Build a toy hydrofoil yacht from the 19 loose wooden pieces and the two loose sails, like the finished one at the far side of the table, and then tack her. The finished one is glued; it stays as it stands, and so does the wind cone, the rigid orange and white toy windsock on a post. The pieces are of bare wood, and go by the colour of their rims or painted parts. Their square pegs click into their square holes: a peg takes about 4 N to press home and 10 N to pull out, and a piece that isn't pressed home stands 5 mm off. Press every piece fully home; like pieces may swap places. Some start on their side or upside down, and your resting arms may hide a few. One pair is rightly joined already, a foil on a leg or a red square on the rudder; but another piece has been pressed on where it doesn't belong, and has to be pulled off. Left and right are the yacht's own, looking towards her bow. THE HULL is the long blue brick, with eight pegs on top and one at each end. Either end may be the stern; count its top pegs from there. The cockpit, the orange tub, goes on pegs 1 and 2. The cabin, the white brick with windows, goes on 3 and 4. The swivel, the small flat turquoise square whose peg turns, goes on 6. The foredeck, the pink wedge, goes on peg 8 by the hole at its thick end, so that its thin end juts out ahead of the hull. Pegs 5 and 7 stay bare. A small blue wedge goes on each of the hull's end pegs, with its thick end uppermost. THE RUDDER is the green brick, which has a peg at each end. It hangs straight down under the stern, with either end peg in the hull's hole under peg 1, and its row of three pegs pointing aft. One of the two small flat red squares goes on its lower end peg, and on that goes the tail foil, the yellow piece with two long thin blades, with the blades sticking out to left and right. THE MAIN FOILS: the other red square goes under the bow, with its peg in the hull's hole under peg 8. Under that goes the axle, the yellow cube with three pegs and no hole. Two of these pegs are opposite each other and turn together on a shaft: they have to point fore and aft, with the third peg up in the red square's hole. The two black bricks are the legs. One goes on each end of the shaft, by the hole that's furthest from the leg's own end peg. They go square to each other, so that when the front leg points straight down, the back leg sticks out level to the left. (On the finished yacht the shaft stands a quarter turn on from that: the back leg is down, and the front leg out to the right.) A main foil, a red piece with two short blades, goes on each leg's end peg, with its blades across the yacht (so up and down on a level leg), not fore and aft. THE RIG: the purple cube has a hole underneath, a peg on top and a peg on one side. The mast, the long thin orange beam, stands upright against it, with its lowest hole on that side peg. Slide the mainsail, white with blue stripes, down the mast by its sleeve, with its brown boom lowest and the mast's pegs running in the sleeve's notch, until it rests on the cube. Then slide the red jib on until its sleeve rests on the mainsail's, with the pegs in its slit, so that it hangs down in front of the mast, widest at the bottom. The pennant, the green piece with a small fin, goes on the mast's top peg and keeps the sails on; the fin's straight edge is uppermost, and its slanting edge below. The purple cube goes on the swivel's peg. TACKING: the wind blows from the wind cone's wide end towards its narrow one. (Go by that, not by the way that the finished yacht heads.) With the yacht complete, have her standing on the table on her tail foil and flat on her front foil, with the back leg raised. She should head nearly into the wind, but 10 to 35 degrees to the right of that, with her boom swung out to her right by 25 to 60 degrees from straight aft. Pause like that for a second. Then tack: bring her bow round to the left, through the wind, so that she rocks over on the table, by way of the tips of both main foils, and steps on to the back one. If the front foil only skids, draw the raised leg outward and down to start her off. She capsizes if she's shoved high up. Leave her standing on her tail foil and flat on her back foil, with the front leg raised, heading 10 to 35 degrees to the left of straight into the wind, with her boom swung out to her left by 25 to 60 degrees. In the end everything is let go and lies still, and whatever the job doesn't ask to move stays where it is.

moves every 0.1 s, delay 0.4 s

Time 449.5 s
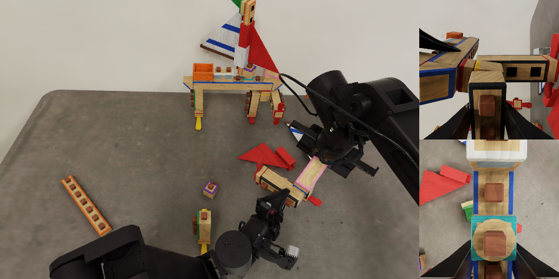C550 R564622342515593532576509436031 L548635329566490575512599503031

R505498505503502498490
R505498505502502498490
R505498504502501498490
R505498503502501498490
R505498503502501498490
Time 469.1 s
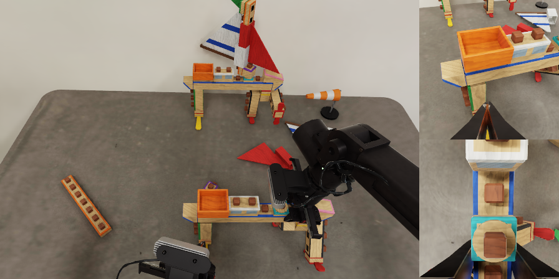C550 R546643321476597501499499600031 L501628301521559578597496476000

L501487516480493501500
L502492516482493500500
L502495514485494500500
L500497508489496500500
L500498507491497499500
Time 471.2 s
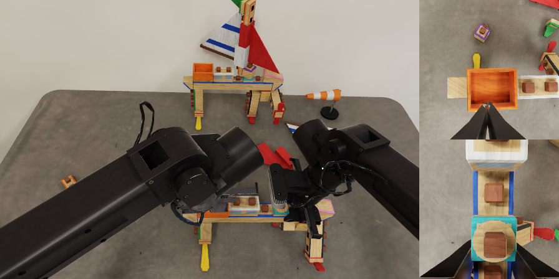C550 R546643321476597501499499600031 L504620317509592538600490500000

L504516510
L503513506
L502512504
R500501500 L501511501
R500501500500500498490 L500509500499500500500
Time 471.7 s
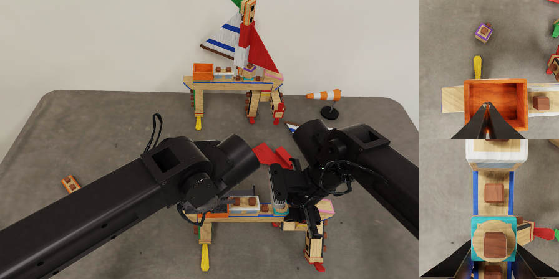C550 R546643321476597501499499600031 L505630321508592538600491500000

R500502500500500496490 L499509498498500501500
R500502501500500494490 L498512496497501502500
R501502501500500495490 L499513495497501502500
R501502501501500496490 L500512495496501502500
R501502501502499497490 L500512495496500502500
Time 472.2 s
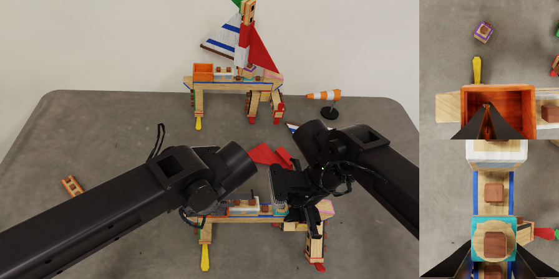C550 R546643321476597500500500600031 L505633322508592538600491500000

R501501501504499498490 L500512495496500502500
R500501501500499498490 L500512496496500502500
R500501502496499498490 L500512497497500501500
R501501502498499499490 L500511496497500501500
R502501500502499500490 L500512494495501502500
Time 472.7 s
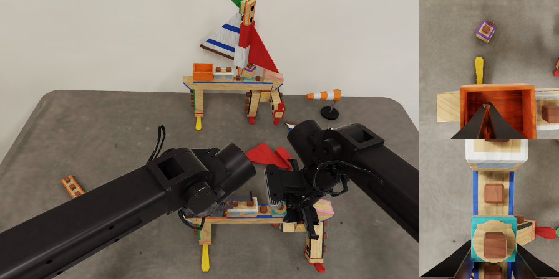C550 R546643321479598501500499600031 L504634321507592538600492500000

L501508495496501501500
R501501501501500501490 L502503497498500500500
R501500501 L502501499499500499500
L502501499
L503498499
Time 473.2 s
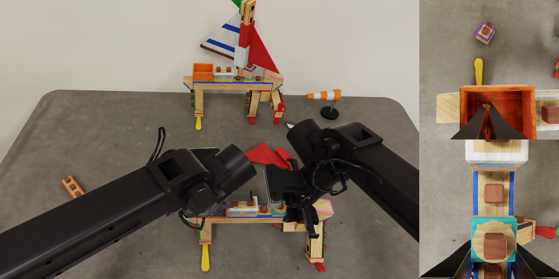C550 R546643321479598500500500600031 L505634322508592538600492500000

L503495500
L501493501500500499500
L500493501
L500495500
L500497500
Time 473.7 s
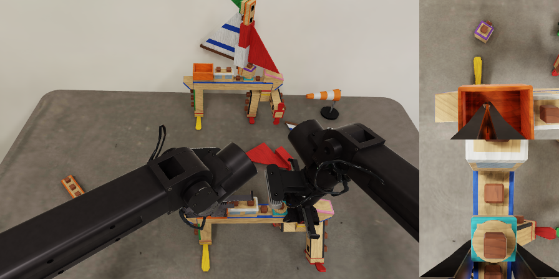C550 R546643321478598500500500600031 L505633322509592537600491499000

hold
hold
hold
R500500501500500500514
R500500501500500500514
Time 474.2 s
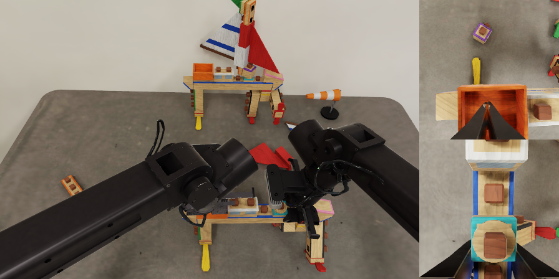C550 R546643321478598500500500600031 L505631322509592538600490500000

R500500500500500500513
R497499498
R497498498
R497498498
R497498499
R500491499 L499493499
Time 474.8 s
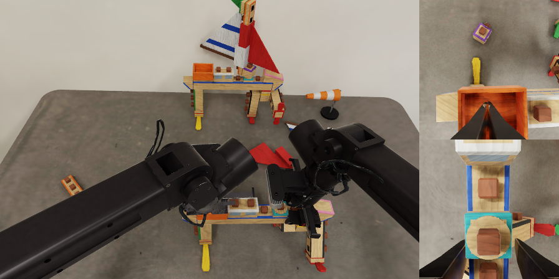C550 R547644322480598500500500600044 L505631322509592538600490500000

R503483499 L499486497
R505479498 L498480496
R507479498 L497480495
R507479498 L484485502498495499500
R507479498 L471491510498491498500
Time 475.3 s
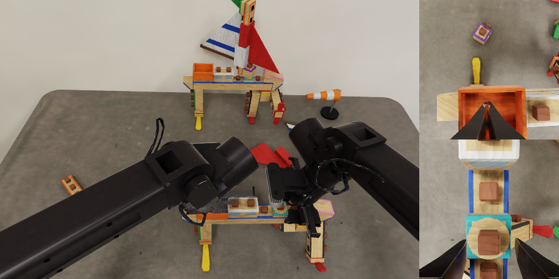C550 R547640322479598501500499600044 L505628322510592538599490500000

R505487497 L475496510498492498500
R505490499499501500493 L475499509499492497500
R505488502499502500493 L471503509498491497500
R505485505500503499495 L466501514499489496500
R505491508500506499500 L466501513500489495500
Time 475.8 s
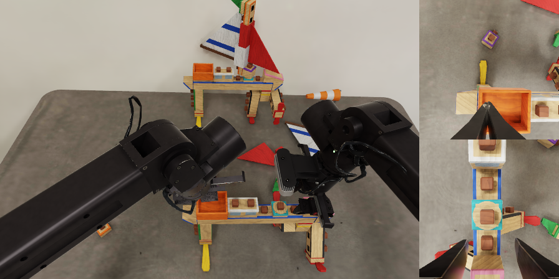C550 R549631322478598501500498600044 L497622325508592538599488508000

R506497513501509499500 L466503510500489494500
R506499517502510498500 L465503510500489494500
R504500512501507498500 L479501507500494496500
R504501513501507499500 L479503504500494497500
R506502516502509499500 L472505503500492496500
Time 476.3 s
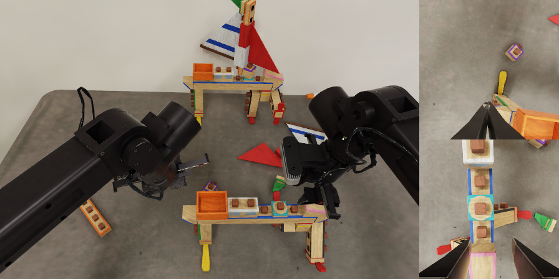C550 R550625325478597504506497600038 L482623329507593536595483525000

R506503519503511498500 L463505505501489495500
R504502514502508498500 L477502504501493496500
R504503514501508499500 L479503501501493496500
R506505517501509499500 L472506499501491496500
R506506520502510499500 L463507499502488495500
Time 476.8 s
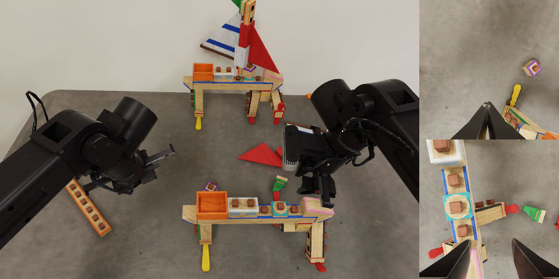C550 R552625331480598510518494598038 L466625332507593537588477541000

R505504514502507498500 L478504501502493496500
R505506517502509499500 L479504499502493496500
R507510522502512499500 L473507496503491496500
R508513526502514498500 L466508494503489496500
R509516530502516498500 L468508493504489495500
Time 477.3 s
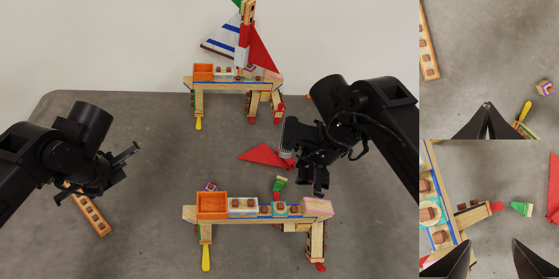C550 R553627337482597513529492595038 L453628332507592538580472553000

R510520534502518499500 L469509492504489495500
R509517529502515499500 L477507494503492496500
R510518528503515499500 L480506494503493497500
R511520530503517499500 L480507493504492497500
R511520527502515499500 L483506494503493498500
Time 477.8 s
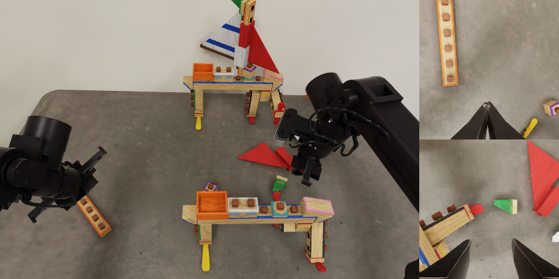C550 R555633348486597518546490588038 L439632328505591542568466565000

R511521527502516499500 L486505495503495498500
R513522529503517499500 L487505494504495498500
R512519524502514499500 L490504495503496498500
R512519522502513499500 L496501499
R511519522503513499500 L499499502
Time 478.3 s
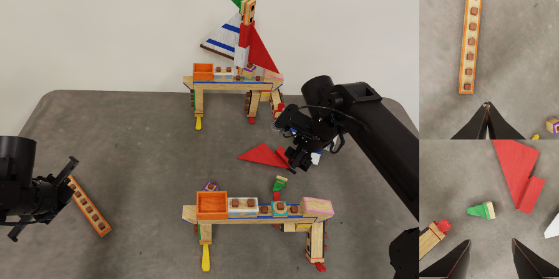C550 R559641359490597523564488576038 L430635325504589545558461572000

R511517519503512499500 L500499502
R510515516502510499500 L500499502
R509514514502509499500 L500499502
R509514514502508499500 L500499501
R508511511501507499500
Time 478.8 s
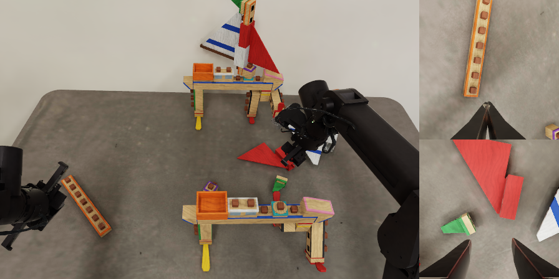C550 R563650368495596527577486562038 L427636323503588546554459574000

R507510509501506499500
R506509507501504499500
R506509507501503498500
R506510507501503498500
R506511507501504498500
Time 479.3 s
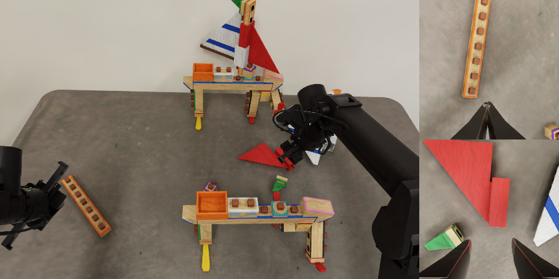C550 R565655372497596529583486555038 L427636323504588547554458573000

R505509506501504499500
R505506504
R505504503
R505503503
R504503503
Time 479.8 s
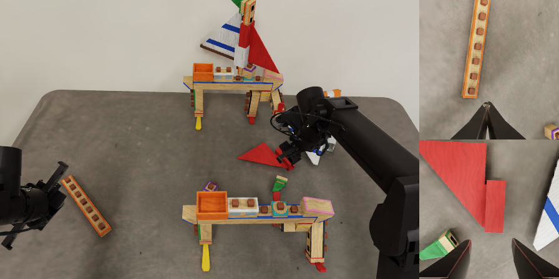C550 R565658373498595530584485552038 L427636323504588548554458573000

R504503503
R503502502
R502501502
hold
hold
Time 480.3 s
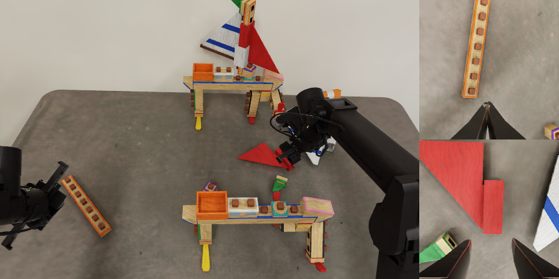C550 R566659374499595530585485551038 L427636323504588548554458573000

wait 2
R500507502
R500514505
R500520506
R499519505
R499515505
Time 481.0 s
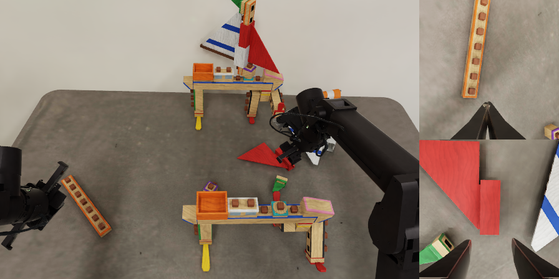C550 R567659375500595531585484550038 L427636323504588548554458573000

R499512504
R500510503
R500509502
R500508502
R499509501
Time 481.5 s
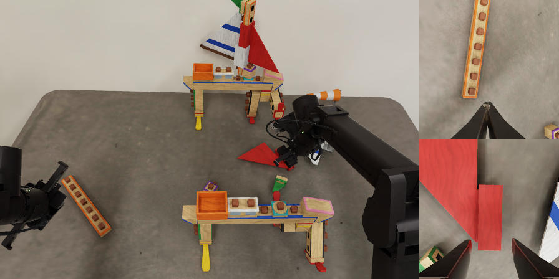C550 R567667377500595530585484550038 L427636323504588548554458573000

R499509501
R500508501
R500505501499499500462
R500503500499499500462
R499501499499499500475
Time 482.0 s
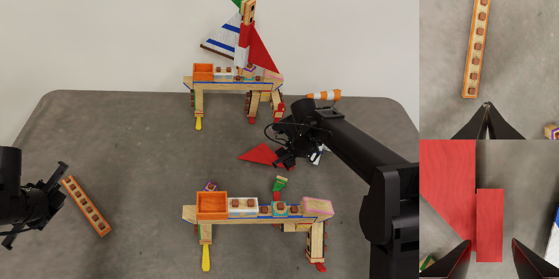C550 R567670378500595530585484550038 L427636323504588548554458573000

R499501498499499500476
R499501498499499500476
R499501498
R499501498
R499501498
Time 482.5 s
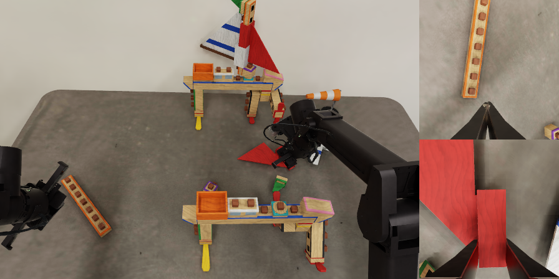C550 R567672379500595530585484550024 L427636323504588548554458573000

R499501498
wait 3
R500490499
R501479499
R515472497501496500490
R529471492501492499490
R539476489501490499490
R537483487501489499490
R528489489501489500490
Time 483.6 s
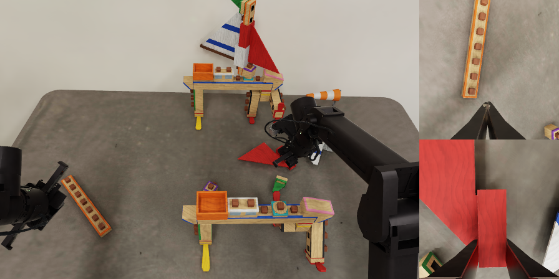C550 R567667377499596528583486553024 L427636323504588548554458573000

R527489488501489500490
R529489486502488500490
R528489486502489500490
R527493485503489500490
R527498482504488501490
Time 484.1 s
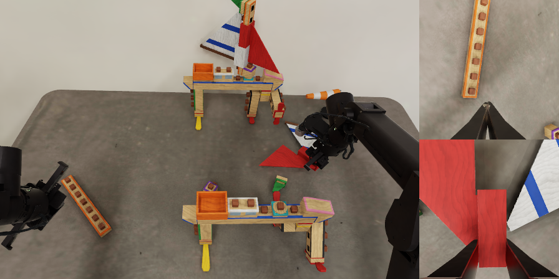C550 R583661370495597526575486565024 L427636323504588548554458573000

R524499486504490501490
R521504489505490500490
R516509490505490500490
R513507493504493500490
R510506497505495500490
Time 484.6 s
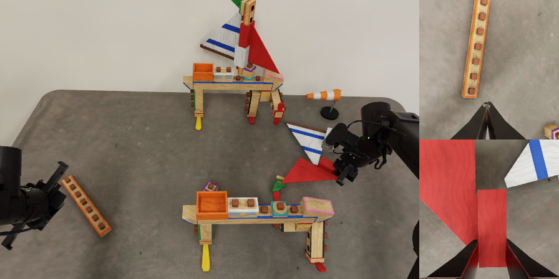C550 R597661360491597524564487576024 L427636323504588548554458573000

R507506498505496500490
R507507498504496500490
R504502500504497500490
R502501502503499500490
R501501504503500500490
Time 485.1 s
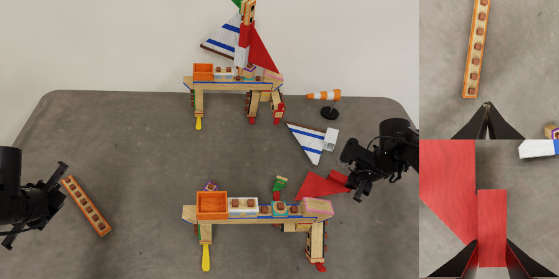C550 R602667354488596525555486582024 L427636323504588548554458573000

R501503504
R501505503
R501503503
R501502504
R501503504
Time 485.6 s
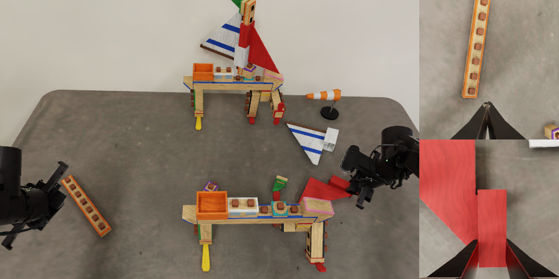C550 R603670354487596527553484583024 L427636323504588548554458573000

R501502503
R501501503
R501501503
R501501502
R501501502
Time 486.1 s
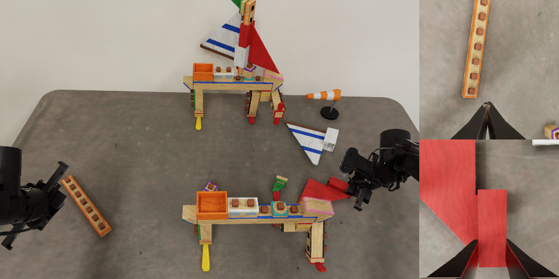C550 R603672354487595527553484583024 L427636323504588548554458573000

R501501503
R501500503
R501500502
hold
hold
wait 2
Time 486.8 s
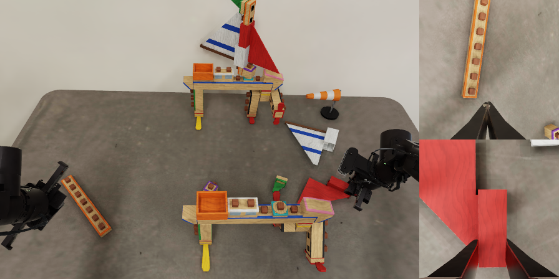C550 R603671354487595528553483583024 L427636323504588548554458573000

R501501500500500500514
R501501500500500500514
R501500499500500500512
R500496499
R499497498
R499497499
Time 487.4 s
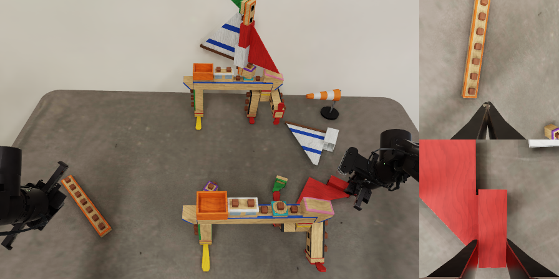C550 R603673355487595528554483583034 L427636323504588548554458573000

R500497500
R500490497
R501482494
R500475494499501501500
R499474494498503501500
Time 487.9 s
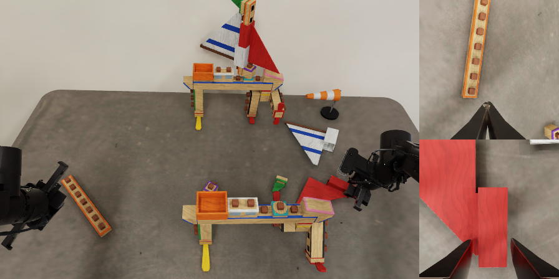C550 R604672354487595528554483583036 L427636323504588548554458573000

R492482499496509503509
R486489504494515505509
R480494507492518505505
R479497507491520505500
R478498507491521504500
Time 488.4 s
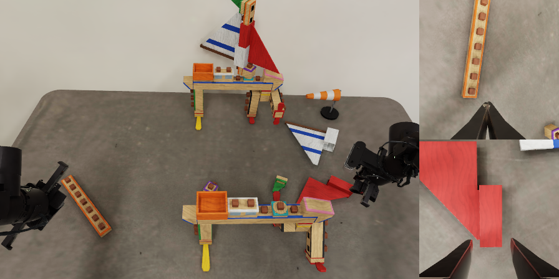C550 R604662353487595528557484580039 L427636323504588548554458573000

R478499506491522504500
R478499506491522504500
R478499506491522503500
R477500505492522502500
R476500504492523502500
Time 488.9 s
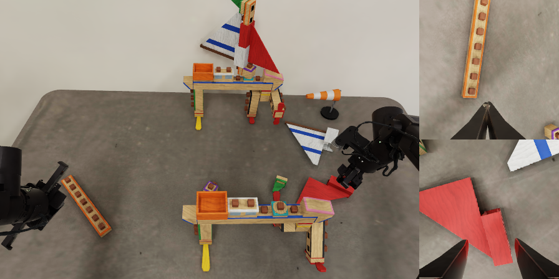C550 R593659358487597520581498559044 L427636323504588548554458573000

R477500504492523501500
R477500504492523500500
R476501502492522500500
R476501501493522499500
R476501501493523499500
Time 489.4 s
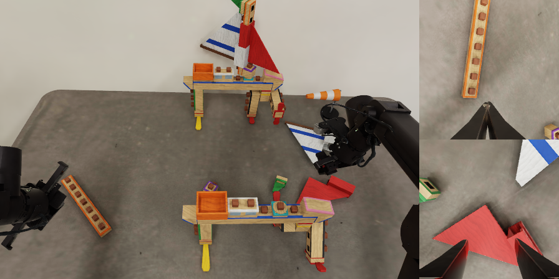C550 R583657361489598514594506533044 L427636323504588548554458573000

R476501501494523498500
R477502499494523498500
R478502498494522497500
R481503498495520497500
R483503498496518496500
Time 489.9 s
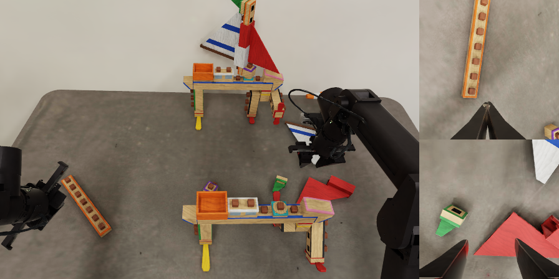C550 R569656362492599507600508497044 L427636323504588548554458573000

R491503499498512497500
R492504499498510497500
R493505499498510497500
R493505498498508497500
R496507499499505497500
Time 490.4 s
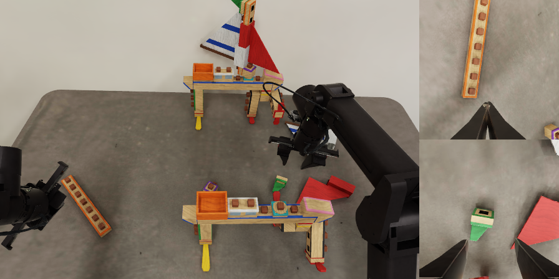C550 R561656362495600503596506473044 L427636323504588548554458573000

R500509501499503497500
R501511501499502497500
R500512501
R500511501
R500507502
